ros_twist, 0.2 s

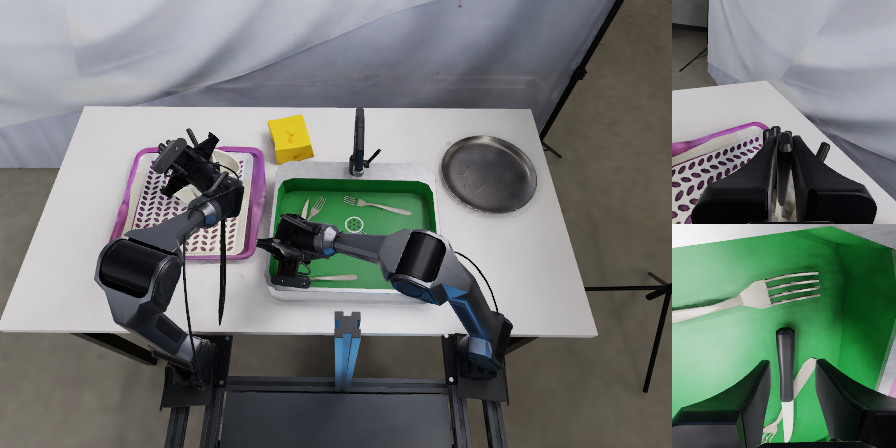R 233 97 61, 24 7 -97, 14 98 11, 33. L 411 352 237, 70 66 -27, 72 -64 27, 11. Camera -170 3 974, 47 -1 -88, -2 -100 0

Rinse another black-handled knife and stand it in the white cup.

right_twist: {linear: {x: 0.000, y: 0.000, z: 0.000}, angular: {x: 0.00, y: 0.00, z: 0.00}}
right_gripper: {position: 0.034}
left_twist: {linear: {x: 0.012, y: -0.006, z: -0.042}, angular: {x: 0.00, y: 0.00, z: 0.00}}
left_gripper: {position: 0.000}
